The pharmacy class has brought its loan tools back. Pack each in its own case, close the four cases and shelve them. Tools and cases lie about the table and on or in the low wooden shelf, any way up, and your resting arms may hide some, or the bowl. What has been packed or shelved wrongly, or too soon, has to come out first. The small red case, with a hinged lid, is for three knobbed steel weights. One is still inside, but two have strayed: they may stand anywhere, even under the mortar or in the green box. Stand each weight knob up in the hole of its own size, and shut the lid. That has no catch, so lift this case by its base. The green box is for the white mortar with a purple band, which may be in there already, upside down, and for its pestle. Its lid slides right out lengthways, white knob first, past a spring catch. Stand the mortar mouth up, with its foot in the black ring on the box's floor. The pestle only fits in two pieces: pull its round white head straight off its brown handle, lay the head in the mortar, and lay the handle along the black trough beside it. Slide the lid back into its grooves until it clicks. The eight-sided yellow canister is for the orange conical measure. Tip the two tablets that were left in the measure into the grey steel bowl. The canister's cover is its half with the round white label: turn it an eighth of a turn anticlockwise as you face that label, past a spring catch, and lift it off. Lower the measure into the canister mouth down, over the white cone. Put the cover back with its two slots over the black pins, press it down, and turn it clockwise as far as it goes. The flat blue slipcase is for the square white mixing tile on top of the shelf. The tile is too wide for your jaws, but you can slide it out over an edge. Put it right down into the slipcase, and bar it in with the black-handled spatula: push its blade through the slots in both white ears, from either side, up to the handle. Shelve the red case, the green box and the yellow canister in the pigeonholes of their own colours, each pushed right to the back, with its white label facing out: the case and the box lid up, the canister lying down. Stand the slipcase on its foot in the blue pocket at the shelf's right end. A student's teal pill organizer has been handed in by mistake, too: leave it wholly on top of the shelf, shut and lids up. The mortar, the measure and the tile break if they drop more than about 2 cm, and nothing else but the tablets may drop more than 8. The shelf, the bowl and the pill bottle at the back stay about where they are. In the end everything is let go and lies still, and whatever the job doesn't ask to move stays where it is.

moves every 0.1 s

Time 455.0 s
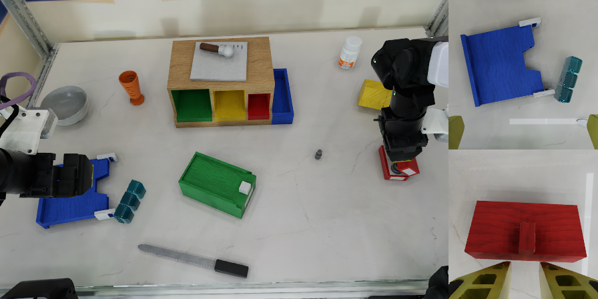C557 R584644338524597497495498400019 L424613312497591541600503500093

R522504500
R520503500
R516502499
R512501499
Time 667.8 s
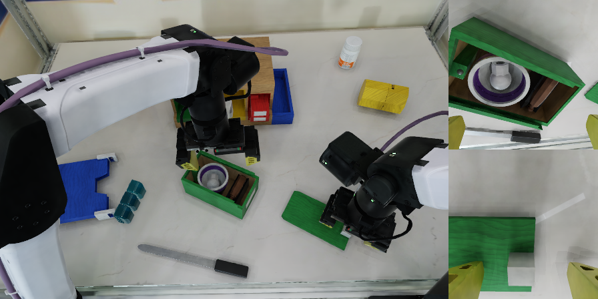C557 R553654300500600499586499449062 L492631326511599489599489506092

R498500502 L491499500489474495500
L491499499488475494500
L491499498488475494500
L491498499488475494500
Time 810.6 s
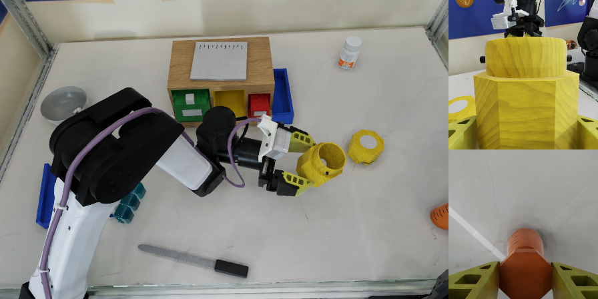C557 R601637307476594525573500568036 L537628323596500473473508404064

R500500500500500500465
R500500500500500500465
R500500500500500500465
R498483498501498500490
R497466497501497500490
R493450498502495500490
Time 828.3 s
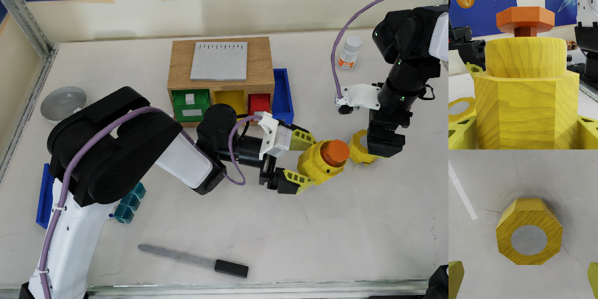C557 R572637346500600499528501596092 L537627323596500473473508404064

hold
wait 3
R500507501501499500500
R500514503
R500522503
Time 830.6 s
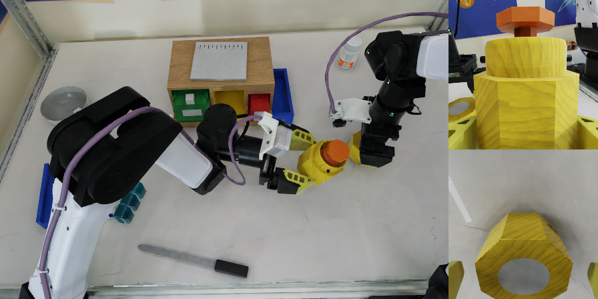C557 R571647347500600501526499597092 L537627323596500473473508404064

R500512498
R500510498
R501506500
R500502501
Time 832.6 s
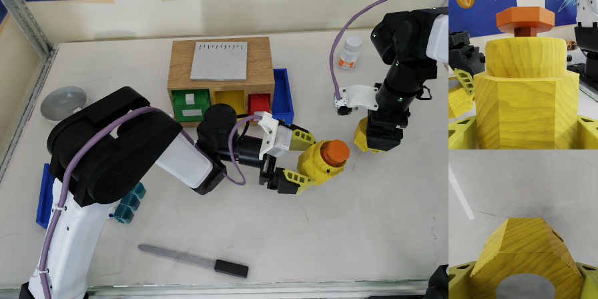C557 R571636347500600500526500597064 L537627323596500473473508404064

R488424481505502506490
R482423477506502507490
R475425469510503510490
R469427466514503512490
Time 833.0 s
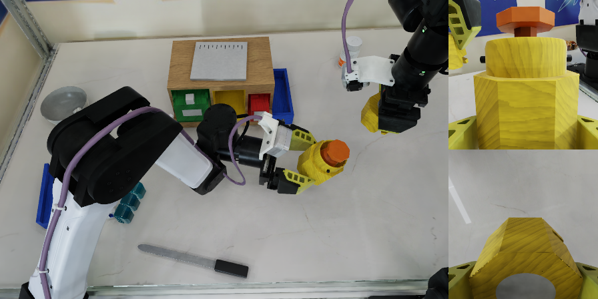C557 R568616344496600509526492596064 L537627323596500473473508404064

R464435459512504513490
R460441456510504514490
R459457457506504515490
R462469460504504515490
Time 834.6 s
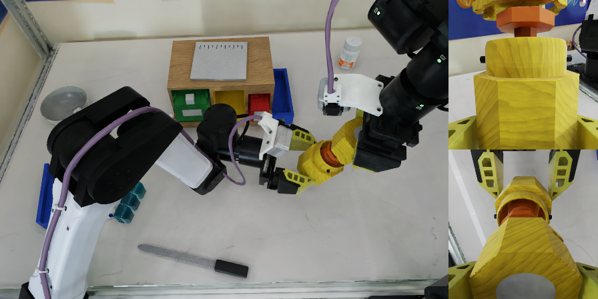C557 R547604320480597510527495596064 L537627323596500473473508404064

R488496501505500508490
R489494501505501508490
R489492501505501508490
R490492501505501507490
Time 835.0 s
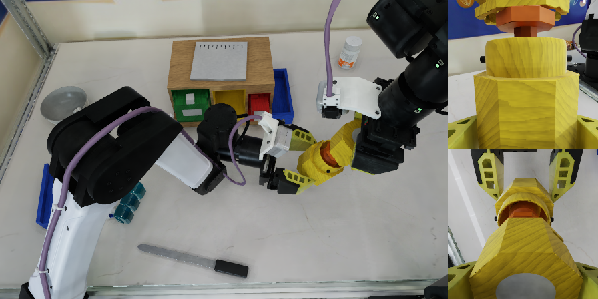C557 R546605320479597511527495596064 L537628323596500473473508404064

R490492501505501507490
R490492501504501507490
R490492501504501507490
R491492501504500506490
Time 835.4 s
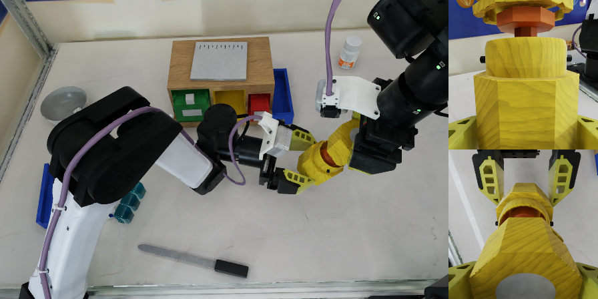C557 R545605320477597512528494596064 L537628323596500473473508404064

R494493501503500504490
R497495501502500502490
R499498501
hold
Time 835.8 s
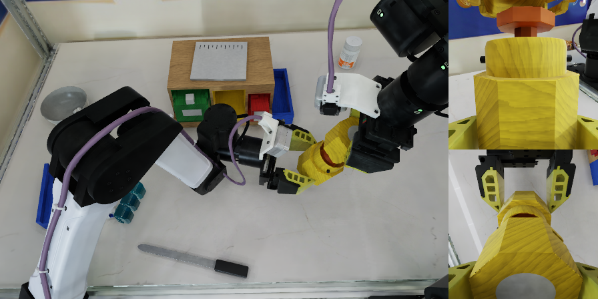C557 R544604320474595515528493596064 L537628323596500473473508404064

hold
L502498500
L503495500
L504492500
L504489500
L505486500
L506482499
L505484499
L505487499
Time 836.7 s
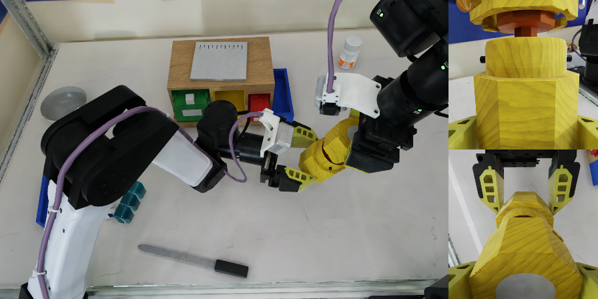C557 R544604320474595515528493596064 L537625323596499472472509404064

L504492500
L504495500
L504494500
L504494500
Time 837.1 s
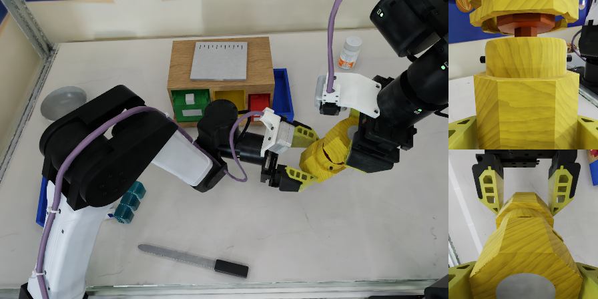C557 R544603320474595515528493596064 L538624323596500472472508404064

L504494500
L502495501
L501498501
hold
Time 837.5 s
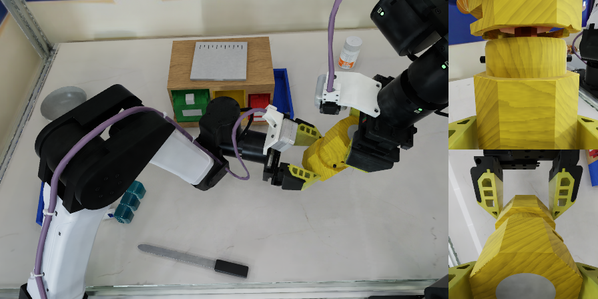C557 R544603320474595515528493596064 L539623323596500472473507404064

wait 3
R500503500
R499505501
R499507502
R499509502
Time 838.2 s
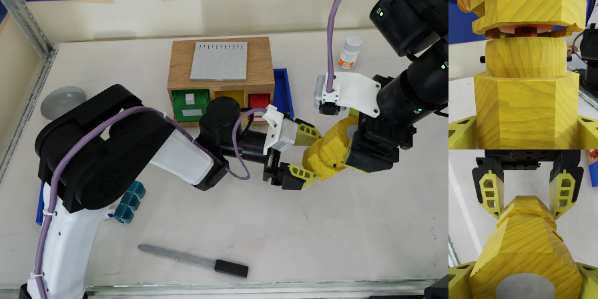C557 R543603320473595515528493596064 L539623323596500473473507404064

R499509502
R499510502
R500510501
R501510501
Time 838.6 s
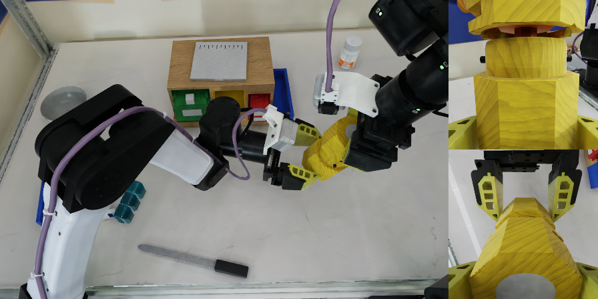C557 R543603320473595516528492596064 L539623323596500473473507404064

R501509501
R501509500
R501507500
R501504501
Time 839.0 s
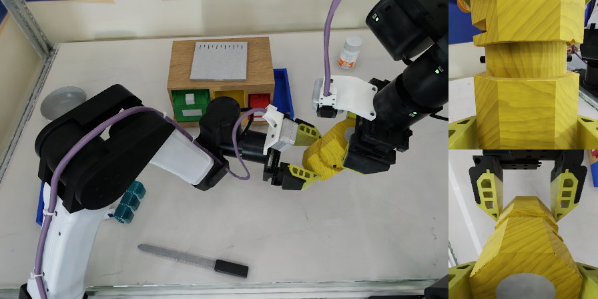C557 R543605320474595515528493596064 L539623323596500473473507404064

R500502501
hold
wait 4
R499503501
R498507502
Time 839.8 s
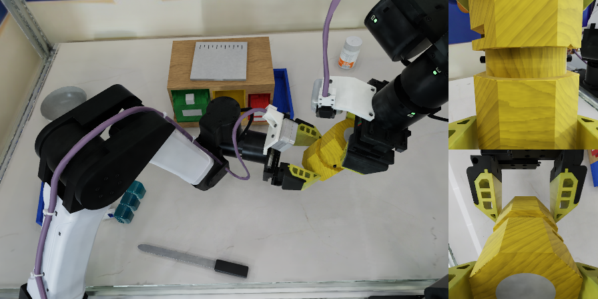C557 R543606321474595515528493596064 L539623323596500473473507404064

R498506502
R498506501
R498506501
R498506501
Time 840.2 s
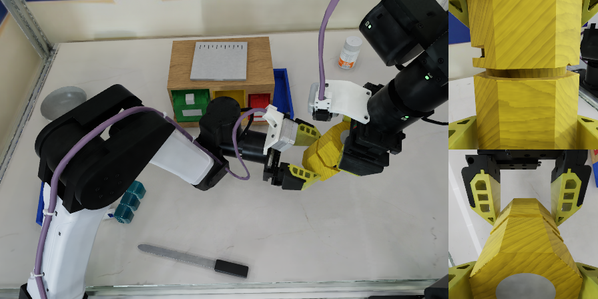C557 R543608321474595515528493596064 L539623323596500473473507404064

R498506501
R498507500
R498506500
R499504500
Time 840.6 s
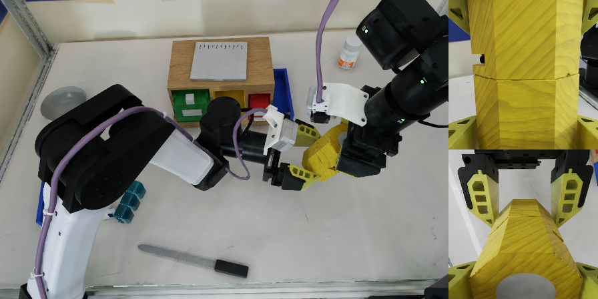C557 R542610321474595515528493596064 L539624323596501473473506404064

R498503500 L500498500
R498503499 L500498500
R498503500 L500498500
R498503500 L500498500
R498503500 L500498500
R498503500 L500498500
R498503499 L500498500
R498501499497507501490 L500498500
R499499499494514502490 L500498500
R499499499492521503490 L500498500
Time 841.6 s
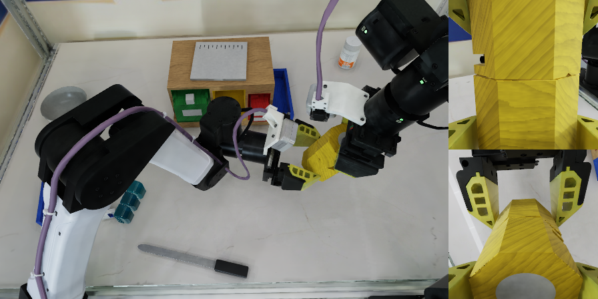C557 R542610321474595515535495594064 L539624323596501473473506404064

R499499499491525503490 L500498500
R499500499491526503490
R500501499491527503490
R500502499490527503490
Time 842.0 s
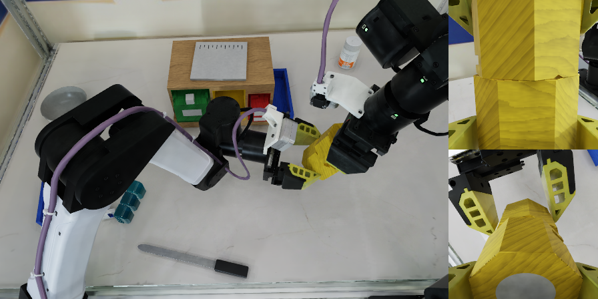C557 R542609322474595515556502583064 L539623324596500473474507404064

R500503499490527504490
R500504500491527504490
R500504500491527504490
R500505500491524503490
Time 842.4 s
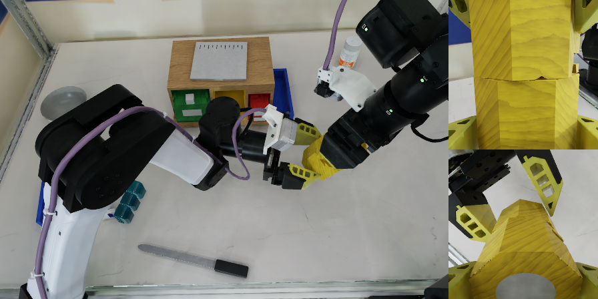C557 R542609322474595516573509568064 L539623324596500473473508404064

R500505500492521503490
R500505500493517502490
R500505500494514502490
R500505500495511501490
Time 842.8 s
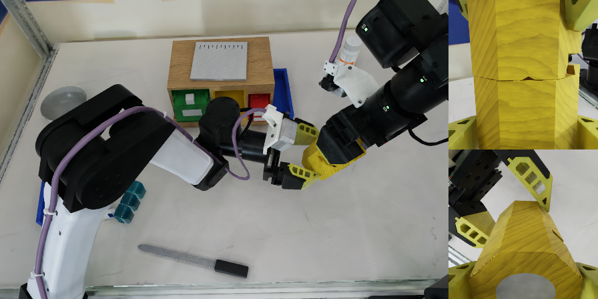C557 R542609322474595516584514553064 L539623324596500473474508404064

R500505500496508501490
R500505500496506501490
R500505500497504500490
R500505500497503500490
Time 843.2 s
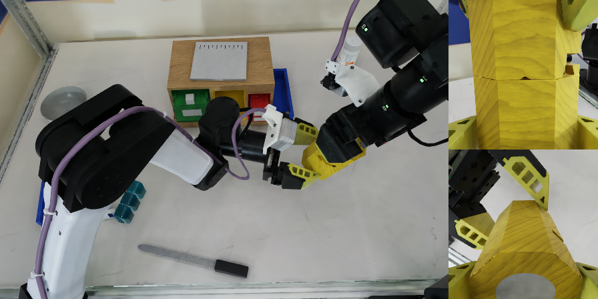C557 R542609322474595516585515550064 L538623324596500473473508404064

R500505500497503500490
R500505500497503500490
R500505500497503500490
R500505500497503500490
R500505500497503500490
R500505500497503500525
R500504500497503500525
R502497497497501500522
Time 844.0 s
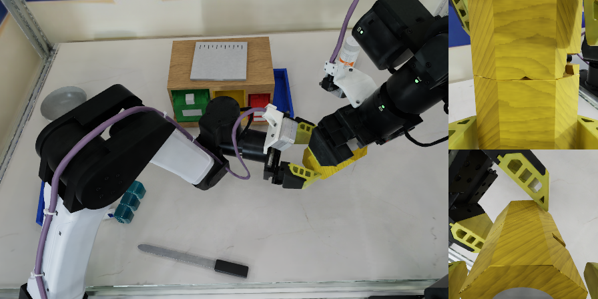C557 R542611322475596513587516547087 L539622324596499473473509404064

R505486495500497500500 L499503499
R507474493501496501500 L491513506504495502490
R509465492502496501500 L484521511510491503490
R510462492502496501500 L483524515515488504490
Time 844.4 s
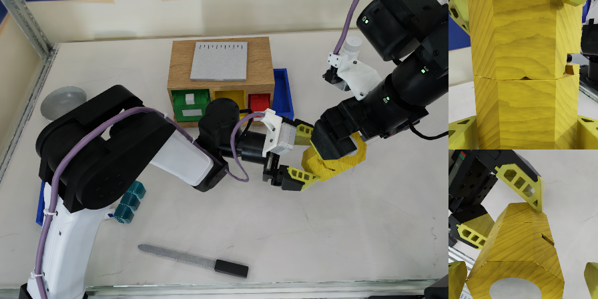C557 R542607323475596514587516546087 L538623323596500473473514405064

R510464490501496500500 L484523517517486504490
R508478490503492496500 L489515522519485504490
R504490493505488493500 L492511521519484505490
R502502495507484489500 L493510521519485506490
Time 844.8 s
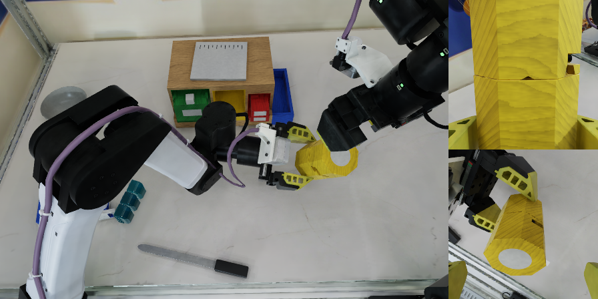C557 R543601322476595517586513550087 L536627326598505483482537409064

R500507496510480485500 L492513521518485507490
R500512498511478483500 L490518521517485509490
R499511503514478484500 L487522520516485511490
R499509508515480487500 L486521518513486511490
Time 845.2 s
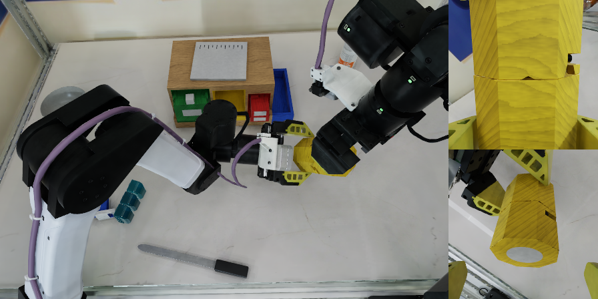C557 R542606320485597517578501563087 L536628330599509493489553416064

R499507510514483489500 L487518517510488511490
R500501509512487493500 L488515514506491509490
R500499509510491496500 L488514511503492508490
R500499508508494498500 L488513509501493506490
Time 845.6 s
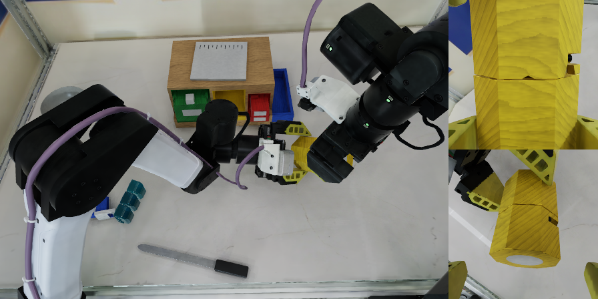C557 R541611322491597522570490571087 L535631333599515501491562422064

R500499506506495499500 L488511509500493506490
R500497505506495499500 L488509508499494505490
R500497504505495499500 L488509508499494505490
R500499504505495499500 L488508508499494505490
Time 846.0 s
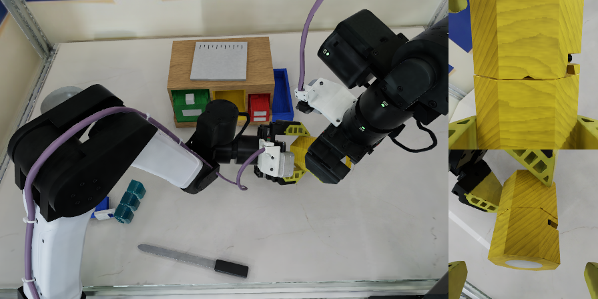C557 R541613322491597523570489571087 L535632333599517502491565424064

R501500504504495499500 L488509508498494505490
R501498503504495499500 L488508507498494505490
R501495503505495499500 L489508506497494504490
R501494503504495499500 L489507506496494504490
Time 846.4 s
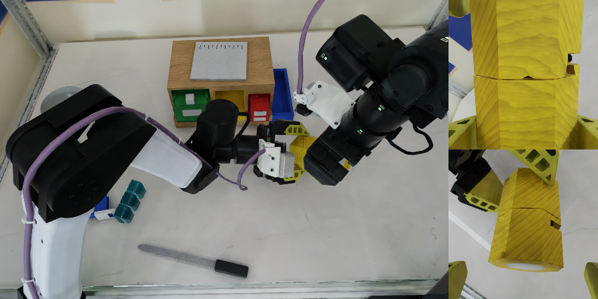C557 R541615323491597523570489571087 L535632334598518504491566425064

R501494503504496499500 L489507506496495503490
R502493502504496499500 L491505505497496503490
R502493502504496499500 L494504504498497502490
R501493502504496499500 L498503501
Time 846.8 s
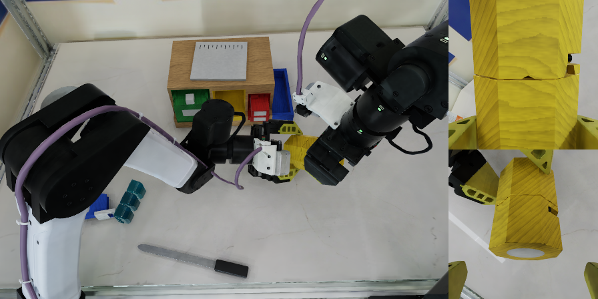C557 R541615323492597524568488572087 L532634335597521508492564424064

R501493502503497499500
R500494501503498500500
R500494500
R499495500
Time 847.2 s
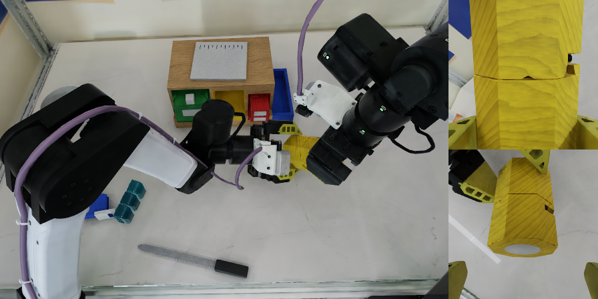C557 R541614323492596526566486573087 L532634336597521508493564423064

R499497500
hold
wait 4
R497508503500501501500
R496516506501502502500
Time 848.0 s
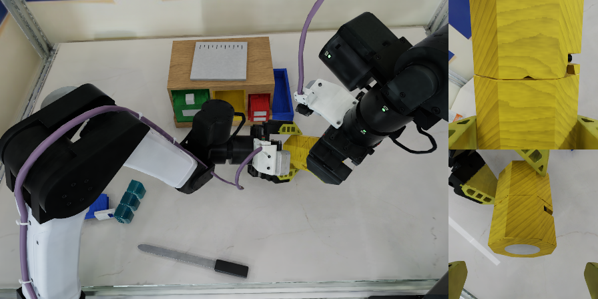C557 R541613324491596528566485573087 L532634336597521508493564423064

R496516505
R498521503
R498519504
R499521503
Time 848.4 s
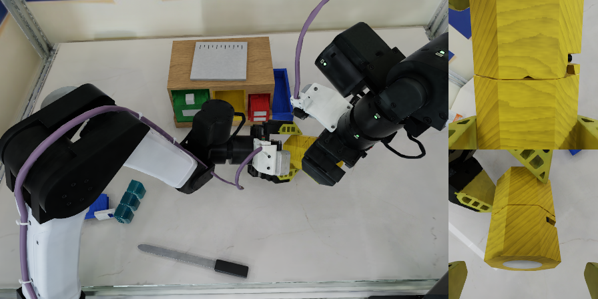C557 R540617325490595529566485573087 L532634336597521508493564423064

R499520502
R500519502
R500519502498501499500
R501517502
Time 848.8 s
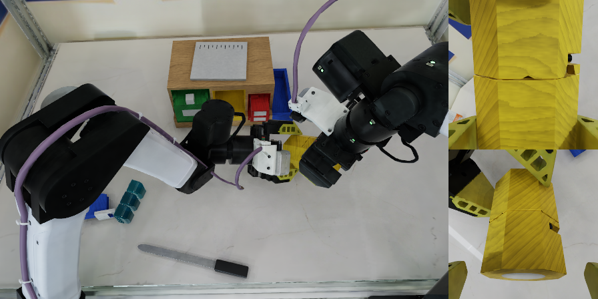C557 R539620326489595530567484573087 L532634336597521508493564423064

R501518501497501498500
R502519501497501498500
R503521500497501498500
R503518500496501498500
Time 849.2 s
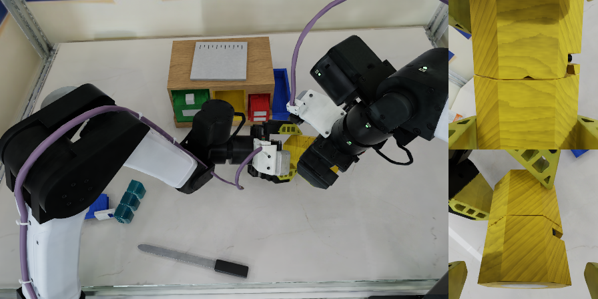C557 R539622326489595530567484573087 L532634336597521508493564423064

R503515500497501498500
R503512500497501498500
R503512499497501498500
R504512499497501498500
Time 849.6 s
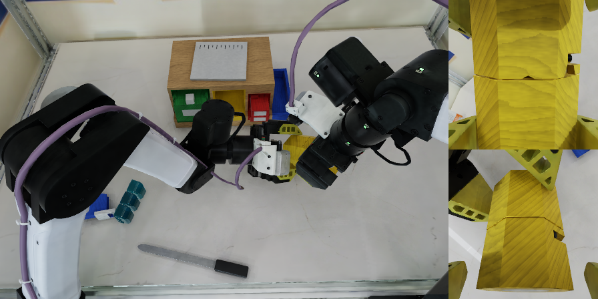C557 R539623327489595530567484573087 L532634336597521508493564423064

R504512499497501498500
R503511498497500498500
R502507498
R502503499
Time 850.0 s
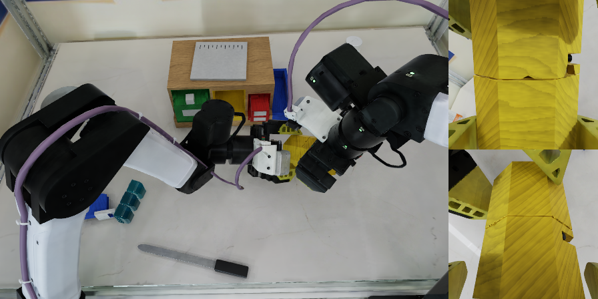C557 R539625326491596528566485573087 L532634336597521508493564423064

hold
hold
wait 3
R500500500500500500460
R500499500500500500460
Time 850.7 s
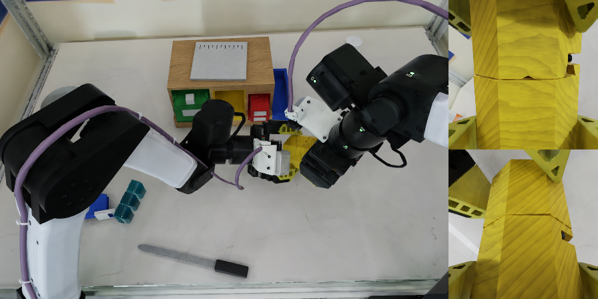C557 R540626326491596528566485573067 L532634336597521508493564423064

R500499500500500500460
R500500500500500500460
R499500500500500500460
R499500500500500500460
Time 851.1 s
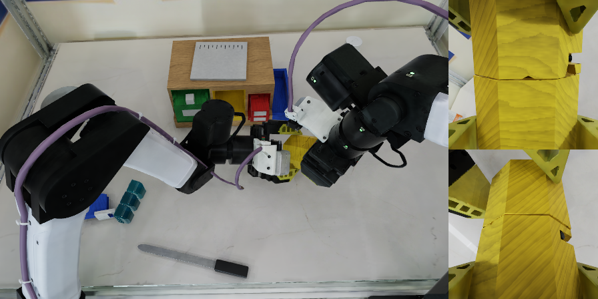C557 R540626326491596528566485573064 L532634336597521508493564423064

R500500500
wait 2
R500499500
R499499500 L500500500500500500520
R500500500 L500499500500500500520
L500500499500500500518
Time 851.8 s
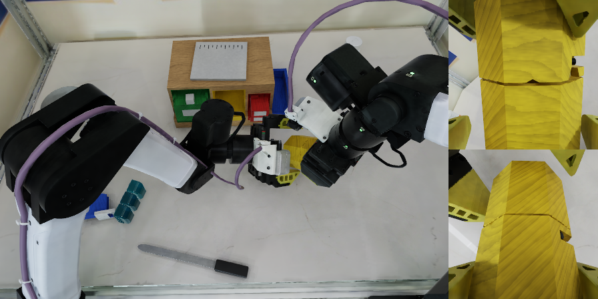C557 R540626326491596528566485573064 L532633336598520509493565424082

R499499500 L499503499
R500500500 L499504499
R500499500 L499504499
L491502495498502501500
L484500492498504501500
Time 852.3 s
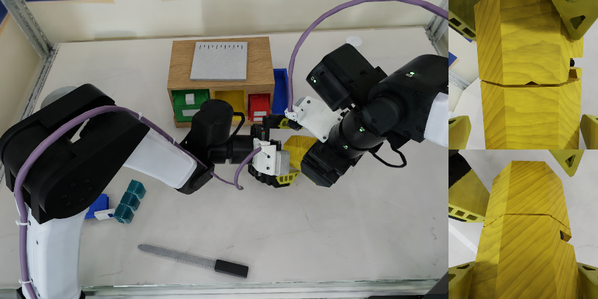C557 R540626326491596528566485573064 L532633335598520508493565424082

L477498491498504501500
L474494496
R491497500501507497490 L476495499
R483493501502514494490 L480498498
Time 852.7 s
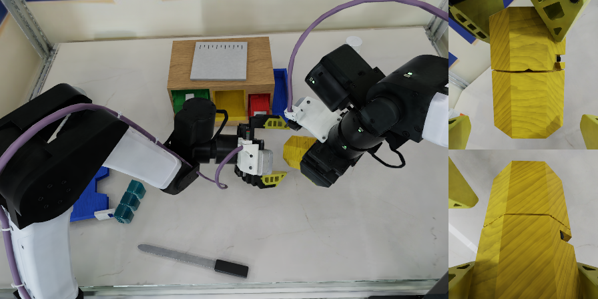C557 R539626326493596527567484572064 L524630334598519506492563423082

R477496506506519490490 L483502498500500502500
R475496512510522487490 L484503499
R480499516513523485490 L478501502497493504500
R482499518516523483490 L471498506494487506500
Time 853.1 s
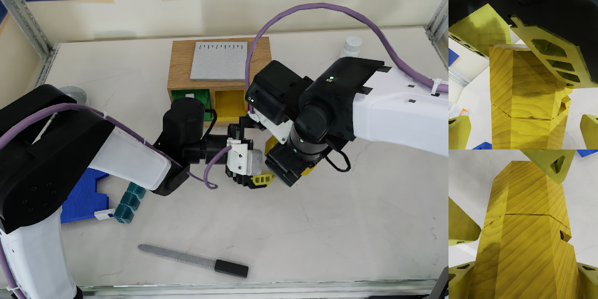C557 R527628329509594533574472561064 L519629333598520507493562422082

R482496517519521484490 L462494506492481507500
R492492512516516488490 L471497509493483507500
R502491508512511492490 L484499508496489505500
R512492505507508494490 L495502507499494503500
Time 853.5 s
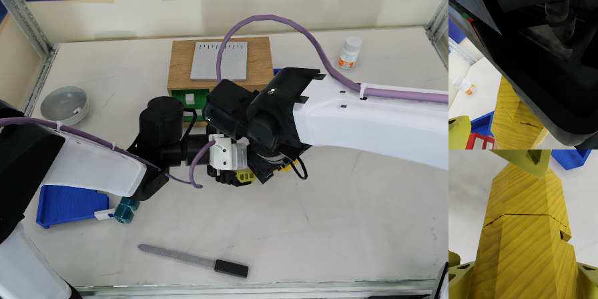C557 R521629331520589542578459548064 L511627334595524518501558419082

R512493503505505494490 L498505505499496502500
R510494503504504495490 L498506505499496503500
R509494502503503495490 L498506505499496503500
R507495502502502496490 L498505504498497502500
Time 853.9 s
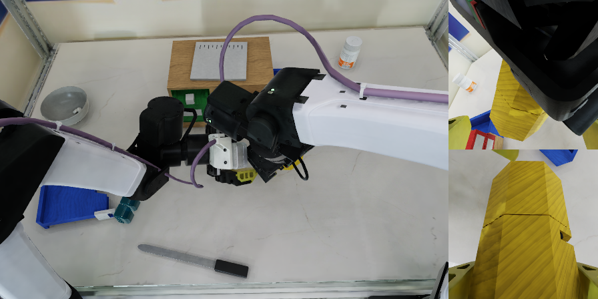C557 R523628332524587543578456545064 L510627335595525520502558418082

R504495502502501497490 L499504502
R502497502 L500502501
R501498501
hold
